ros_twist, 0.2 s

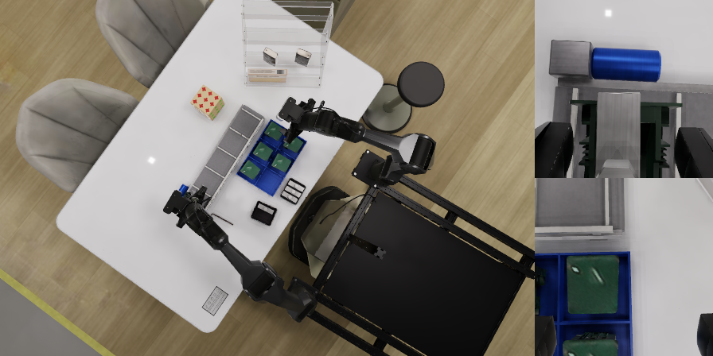R 400 -219 189, 48 1 -88, 3 -100 1, 70. L 544 211 120, 46 2 -89, 3 -100 -1, 50. Camera 326 31 1187, 3 -4 -100, -83 -56 0

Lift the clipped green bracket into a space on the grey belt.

right_twist: {linear: {x: 0.000, y: 0.000, z: 0.000}, angular: {x: 0.00, y: 0.00, z: 0.00}}
right_gripper: {position: 0.070}
left_twist: {linear: {x: 0.017, y: 0.005, z: -0.086}, angular: {x: -0.01, y: -0.03, z: 0.02}}
left_gripper: {position: 0.035}
